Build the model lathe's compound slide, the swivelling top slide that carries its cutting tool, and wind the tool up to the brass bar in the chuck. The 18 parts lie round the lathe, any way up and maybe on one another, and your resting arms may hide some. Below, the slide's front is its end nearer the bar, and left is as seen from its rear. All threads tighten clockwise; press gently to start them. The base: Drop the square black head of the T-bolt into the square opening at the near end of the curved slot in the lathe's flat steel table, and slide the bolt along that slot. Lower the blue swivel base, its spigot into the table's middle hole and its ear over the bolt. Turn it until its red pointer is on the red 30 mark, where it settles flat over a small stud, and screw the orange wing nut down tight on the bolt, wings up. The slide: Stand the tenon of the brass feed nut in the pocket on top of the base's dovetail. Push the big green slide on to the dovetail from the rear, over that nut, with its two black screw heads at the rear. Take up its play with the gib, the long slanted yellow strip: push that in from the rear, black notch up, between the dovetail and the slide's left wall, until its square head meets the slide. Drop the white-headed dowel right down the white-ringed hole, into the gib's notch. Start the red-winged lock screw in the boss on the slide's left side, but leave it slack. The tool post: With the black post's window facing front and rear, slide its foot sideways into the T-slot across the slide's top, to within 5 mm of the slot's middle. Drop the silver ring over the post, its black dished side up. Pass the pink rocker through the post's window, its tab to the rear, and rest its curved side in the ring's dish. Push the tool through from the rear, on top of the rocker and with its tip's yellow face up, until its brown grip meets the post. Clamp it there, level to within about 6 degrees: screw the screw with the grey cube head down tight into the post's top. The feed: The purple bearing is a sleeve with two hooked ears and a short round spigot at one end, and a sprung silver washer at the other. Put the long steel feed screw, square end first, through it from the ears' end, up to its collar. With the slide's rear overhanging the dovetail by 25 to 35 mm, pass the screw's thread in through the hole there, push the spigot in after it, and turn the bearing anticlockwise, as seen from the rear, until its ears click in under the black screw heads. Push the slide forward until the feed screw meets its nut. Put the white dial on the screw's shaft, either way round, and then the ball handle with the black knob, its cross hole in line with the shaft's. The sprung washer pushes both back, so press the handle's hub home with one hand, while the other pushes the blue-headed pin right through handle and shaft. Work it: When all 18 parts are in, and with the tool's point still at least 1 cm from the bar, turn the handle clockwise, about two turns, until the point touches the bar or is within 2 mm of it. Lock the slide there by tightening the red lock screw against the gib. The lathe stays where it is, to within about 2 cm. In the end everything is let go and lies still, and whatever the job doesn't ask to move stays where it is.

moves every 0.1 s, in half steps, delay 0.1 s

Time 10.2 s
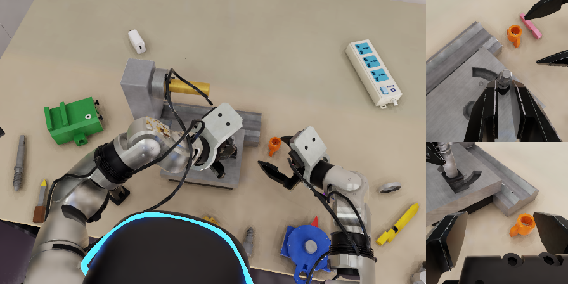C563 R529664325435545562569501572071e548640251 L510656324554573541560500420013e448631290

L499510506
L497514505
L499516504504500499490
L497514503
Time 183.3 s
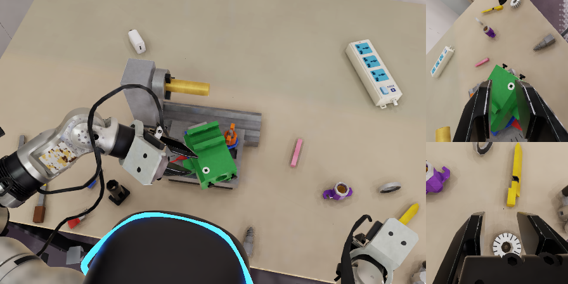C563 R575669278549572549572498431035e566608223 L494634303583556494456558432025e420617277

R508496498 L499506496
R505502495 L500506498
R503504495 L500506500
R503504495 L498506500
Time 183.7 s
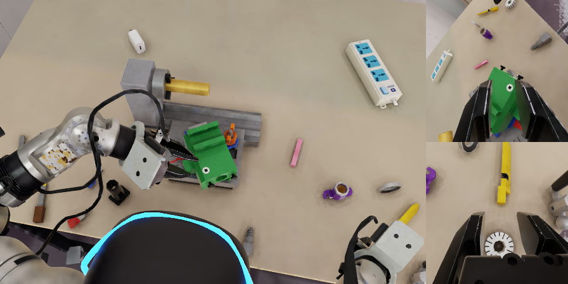C563 R576669278552572546569496428035e566609222 L494634302582557493453559434025e420616277

R503504495 L498506500
R501504496 L499504502
R501502496
hold
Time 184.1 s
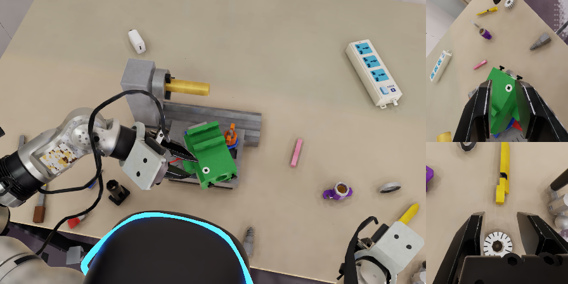C563 R577669277552572546569496428035e566609222 L494635302582557493453559434025e420617277

hold
hold
hold
R513518511505506503500
R528538522510512506500
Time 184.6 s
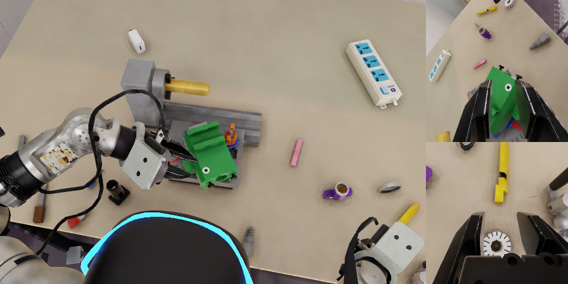C563 R577670277552572545569496428035e566610222 L494635302582557493453558434025e420617277

R535542525509512504500
R534532521506506501500
R527524520
R524524521
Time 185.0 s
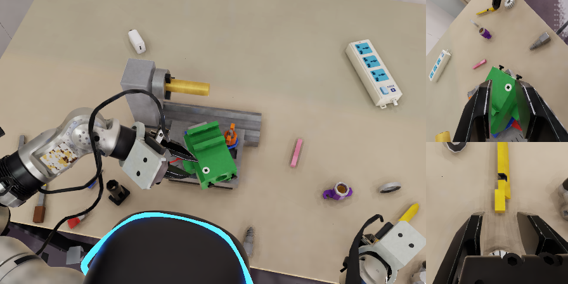C563 R581676281553572546565501424035e566617224 L494635302582557493453558434025e420617277

R516516515e494528501
R508508506e495518497
R504494507502500500466
R501496506500500500466
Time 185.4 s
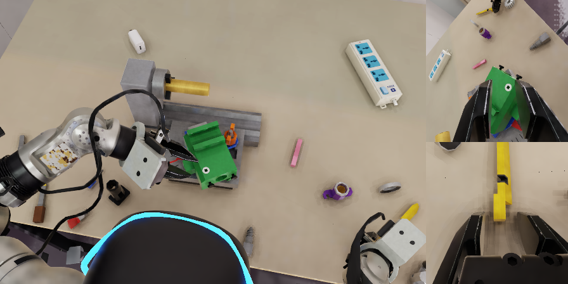C563 R584679282553572546565501424028e566620224 L494635302582557493453558434025e420617277

R501496506502500500479
R501496506502500500489
R499496504502500500489
R501496504502500500489
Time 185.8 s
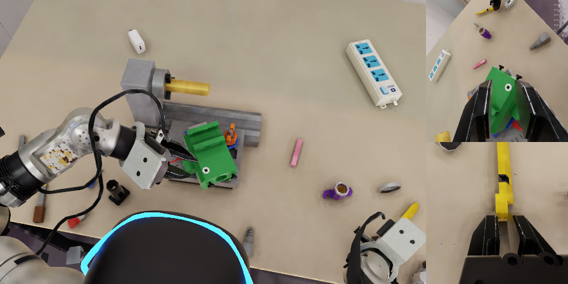C563 R584679282553572546565501424012e566620224 L494635302582557493453558434025e420617277

R499498504
hold
R500482502
R502464500
R500454498
R495460497
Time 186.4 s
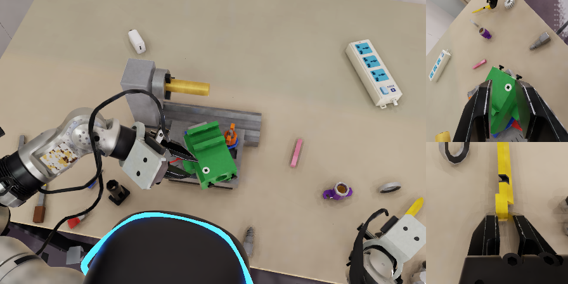C563 R585675283554570547566500425012e566618224 L494635302582557493453558434025e420617277

R495476497e500490490
R495492497e498504492
hold
R500496502
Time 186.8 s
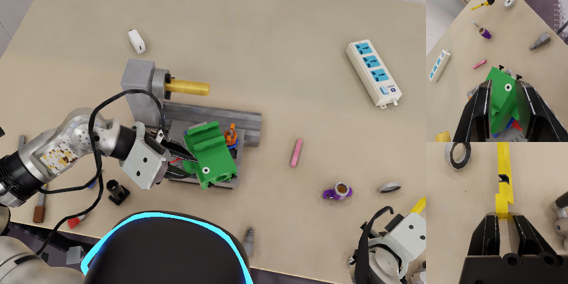C563 R584671283553571546565501424012e566615222 L494635302582557493453558434025e420617277

hold
R500502498
R500504498
R498504499
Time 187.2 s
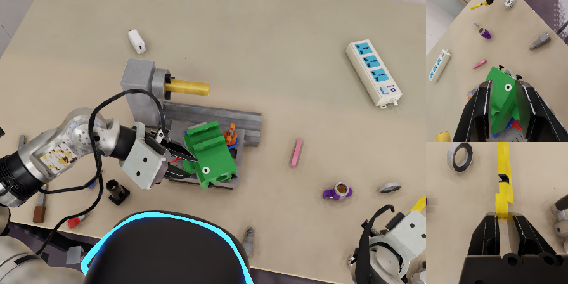C563 R584671283553571547565501424012e566615222 L494635302582557493453558434025e420617277

hold
hold
hold
hold
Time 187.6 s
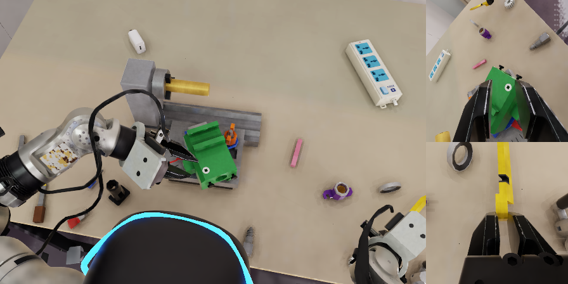C563 R584671283553571546565501424012e566615222 L494635302582557493453558434025e420617277

R472480505500478502490
R440460508502454501490
R413444515505436503490
R398444522507430504490
R397444525509428504490
